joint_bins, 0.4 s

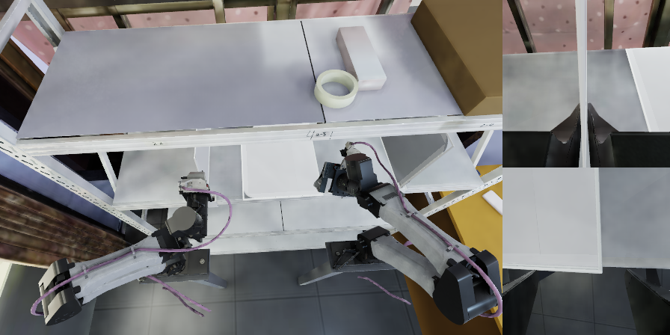R joints 18 51 25 -22 0 28, 225 -217 70, 64 22 -74, -5 -94 -33, 81. L joints -62 36 10 30 -62 8, 230 201 200, 100 0 5, 0 -100 -6, 5. Camera -120 50 884, 47 -1 -88, -5 -100 -2

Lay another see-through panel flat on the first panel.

70 97 111 136 97 92 222 127 126 141 111 128 127 0
